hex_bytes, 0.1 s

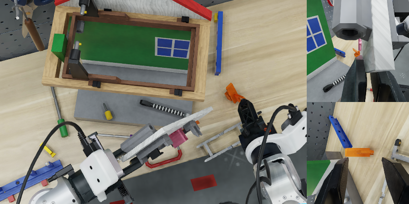R 174 736 184, -9 57 81, 48 74 -47, 42. L -5 636 105, 83 11 54, 54 6 -84, 7. Camera 791, 0 96 26, 100 0 0

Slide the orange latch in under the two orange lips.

7F67F78478127F07F3786800800800800800800FFF
